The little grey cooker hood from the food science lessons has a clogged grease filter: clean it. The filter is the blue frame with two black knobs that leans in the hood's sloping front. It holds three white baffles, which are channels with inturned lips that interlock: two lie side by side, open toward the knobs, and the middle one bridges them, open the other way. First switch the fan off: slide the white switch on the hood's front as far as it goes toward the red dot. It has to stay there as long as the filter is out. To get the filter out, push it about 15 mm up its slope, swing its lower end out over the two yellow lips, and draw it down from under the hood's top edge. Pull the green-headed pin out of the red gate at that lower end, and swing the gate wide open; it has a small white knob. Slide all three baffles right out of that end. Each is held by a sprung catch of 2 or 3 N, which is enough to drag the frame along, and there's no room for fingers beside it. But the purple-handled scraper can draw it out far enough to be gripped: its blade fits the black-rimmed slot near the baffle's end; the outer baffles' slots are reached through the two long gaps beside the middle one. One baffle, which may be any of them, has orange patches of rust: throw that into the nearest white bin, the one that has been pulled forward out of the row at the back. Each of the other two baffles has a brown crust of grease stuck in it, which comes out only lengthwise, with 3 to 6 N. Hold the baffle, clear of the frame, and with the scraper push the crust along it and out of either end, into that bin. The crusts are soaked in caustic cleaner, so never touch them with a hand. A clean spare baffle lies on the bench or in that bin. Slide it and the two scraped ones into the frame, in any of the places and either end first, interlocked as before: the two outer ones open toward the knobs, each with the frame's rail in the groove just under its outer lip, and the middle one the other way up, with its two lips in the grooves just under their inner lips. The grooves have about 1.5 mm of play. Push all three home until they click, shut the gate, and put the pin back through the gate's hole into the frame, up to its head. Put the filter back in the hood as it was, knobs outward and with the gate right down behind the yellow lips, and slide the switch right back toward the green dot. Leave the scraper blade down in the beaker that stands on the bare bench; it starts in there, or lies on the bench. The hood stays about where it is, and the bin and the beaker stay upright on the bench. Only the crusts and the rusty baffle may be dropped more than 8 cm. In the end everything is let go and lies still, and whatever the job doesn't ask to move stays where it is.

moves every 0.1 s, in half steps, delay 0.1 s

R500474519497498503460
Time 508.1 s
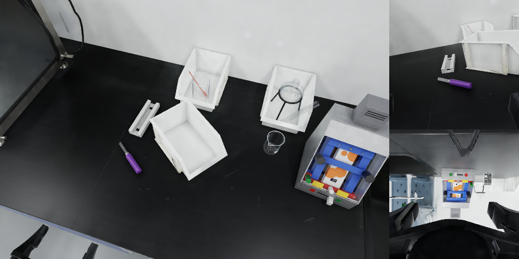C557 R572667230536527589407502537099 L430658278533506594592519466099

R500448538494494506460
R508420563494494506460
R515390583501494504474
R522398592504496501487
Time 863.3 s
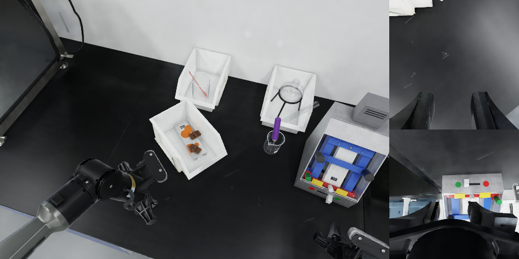C557 R596673283540553575413497549038 L471665302528595515551498414029

R473532503488490502500
R480526503490492501500
R488518502494494500500
R494510502
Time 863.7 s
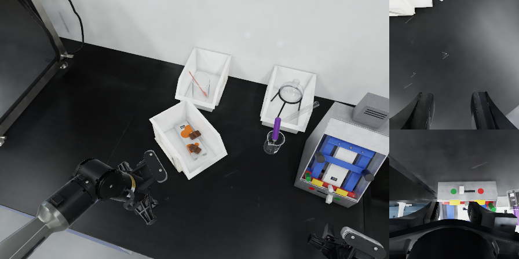C557 R593677283537557574411499545038 L471665302528595515551498414029

R498504501
hold
hold
hold
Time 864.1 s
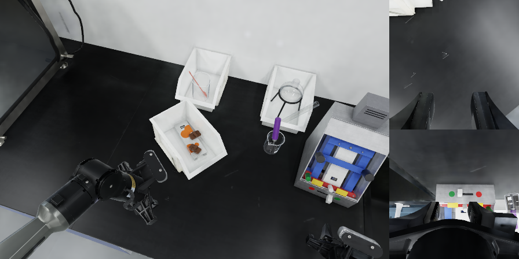C557 R593677283536558573410500544038 L471665302528595515551498414029

hold
hold
hold
hold
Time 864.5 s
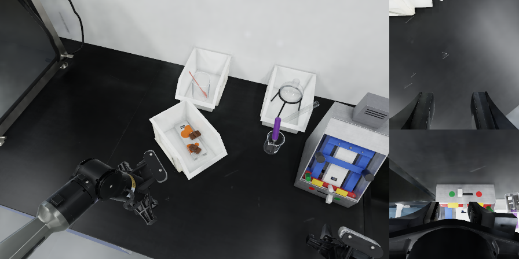C557 R593677283536558573410499544038 L471665302528595515551498414029

hold
hold
hold
hold
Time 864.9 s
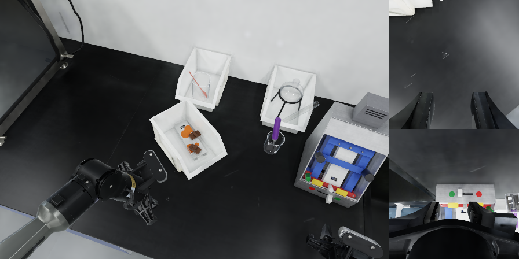C557 R593677283536558573410499544038 L471665302528595515551498414029

hold
hold
hold
hold
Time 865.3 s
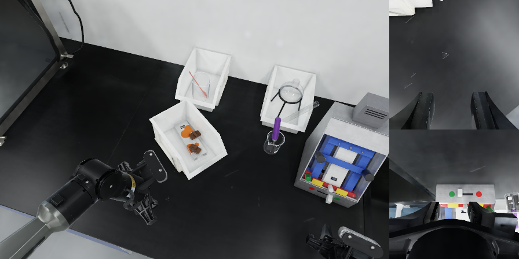C557 R593677283536558573410499544038 L471665302528595515551498414029

done
